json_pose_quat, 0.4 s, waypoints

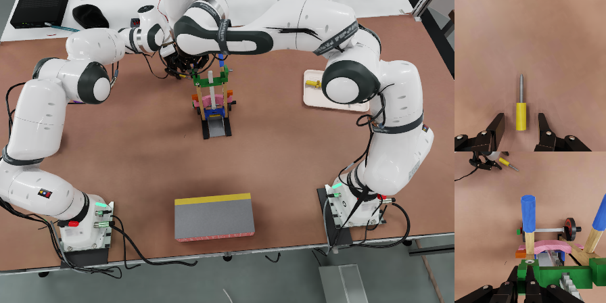R 419 61 287, 1 -1 -100, 6 -100 1, 11. L 666 155 17, -11 -22 -97, -88 47 -1, 44. Camera -264 -18 1050, 42 -2 -91, -8 -100 -1
{"right": {"position": [0.419, 0.061, 0.287], "rotation": [0.006, 1.000, 0.028, 0.003], "gripper": 0.011}, "left": {"position": [0.666, 0.155, 0.017], "rotation": [0.106, 0.511, -0.850, 0.068], "gripper": 0.044}}

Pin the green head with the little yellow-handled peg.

{"right": {"rotation": [0.006, 1.000, 0.027, 0.003], "gripper": 0.000}, "left": {"position": [0.666, 0.156, 0.017], "rotation": [0.105, 0.512, -0.850, 0.067], "gripper": 0.040}}
